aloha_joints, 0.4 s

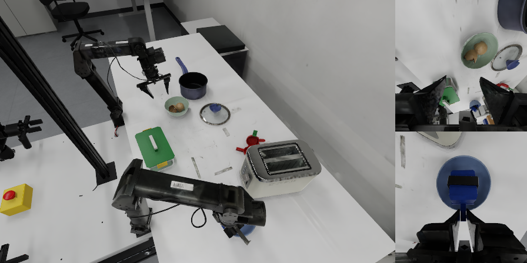R joints -29 94 83 -72 -4 -42, 281 -442 89, 10 3 -99, 24 -97 0, 12. L joints -9 76 76 -77 17 -91, 244 209 150, 14 -32 -94, 98 -12 18, 75. Camera 123 -568 798, 24 58 -78, 92 -39 0
[-0.158, 1.334, 1.327, -1.349, 0.302, -1.595, 0.85, -0.500, 1.643, 1.441, -1.265, -0.077, -0.740, 0.14]

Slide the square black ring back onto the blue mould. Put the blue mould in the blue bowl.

[-0.158, 1.334, 1.327, -1.349, 0.302, -1.595, 0.86, -0.500, 1.643, 1.385, -1.199, -0.078, -0.739, 0.00]
